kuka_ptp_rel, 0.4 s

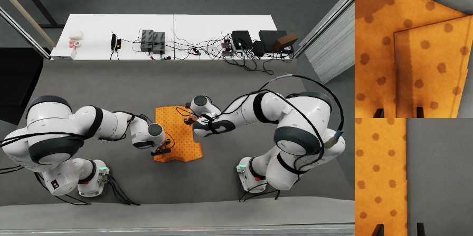R joints 54 14 -3 -139 1 153 49, 307 -141 70, 0 0 -100, 3 -100 0, 34. L joints -56 19 -11 -143 10 162 93, 166 88 20, -1 0 -100, -19 98 0, 34. Camera -63 -5 1060, 39 -2 -92, -2 -100 2

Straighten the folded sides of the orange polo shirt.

R: PTP_REL {A1 0.00, A2 0.00, A3 0.00, A4 0.00, A5 0.00, A6 0.00, A7 -0.20}
R: GRIP(33.5)
L: PTP_REL {A1 0.03, A2 -0.17, A3 0.02, A4 -0.04, A5 -0.19, A6 -0.06, A7 0.24}
L: GRIP(0.2)
